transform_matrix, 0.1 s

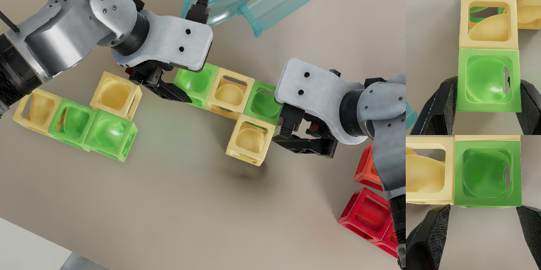R 313 -47 23, -5 58 -81, 100 5 -2, 59. L 308 73 29, 3 -62 -79, -100 -7 2, 45. Camera 126 -17 678, 19 8 -98, 39 -92 0
right matrix: -0.027 0.999 -0.047 0.313 0.813 0.050 0.580 -0.047 0.582 -0.023 -0.813 0.023; gripper: 0.059
left matrix: 0.067 -0.997 0.033 0.308 -0.784 -0.073 -0.616 0.073 0.617 0.016 -0.787 0.029; gripper: 0.045

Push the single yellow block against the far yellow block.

right matrix: -0.050 0.998 -0.042 0.312 0.813 0.065 0.579 -0.030 0.580 -0.006 -0.814 0.024
left matrix: 0.073 -0.997 0.027 0.306 -0.789 -0.075 -0.609 0.073 0.610 0.023 -0.792 0.026; gripper: 0.000
